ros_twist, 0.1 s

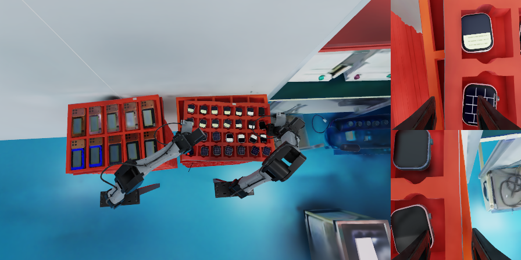R 335 -571 -18, 49 5 -87, -9 -99 -11, 44. L 311 -66 49, 47 4 -88, -10 -99 -10, 43. Camera 100 -109 1063, 22 -1 -97, -7 -100 0

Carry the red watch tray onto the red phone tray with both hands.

right_twist: {linear: {x: 0.000, y: 0.000, z: 0.000}, angular: {x: 0.00, y: 0.00, z: 0.00}}
right_gripper: {position: 0.044}
left_twist: {linear: {x: 0.000, y: 0.000, z: -0.011}, angular: {x: 0.00, y: 0.00, z: 0.00}}
left_gripper: {position: 0.044}
